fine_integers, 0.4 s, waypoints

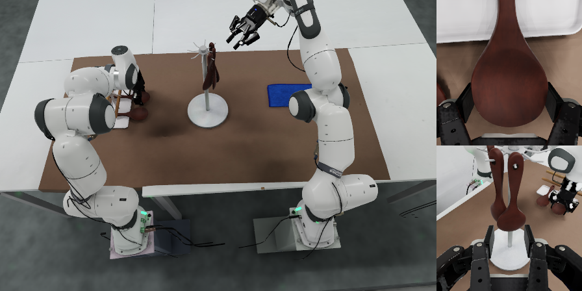R 592 -74 366, -53 71 -46, 80 60 2, 42. L 603 392 5, 0 0 -100, 100 -8 0, 76. Camera -240 -7 1156, 43 1 -90, -3 -100 -2
59170,-7414,36638,-9213,-18882,-5912,4199,60299,39210,498,23043,21322,39,7603

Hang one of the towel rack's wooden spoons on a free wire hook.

59104,-7393,36682,-9175,-18847,-5875,4240,60151,39168,1437,23059,21362,65,3543
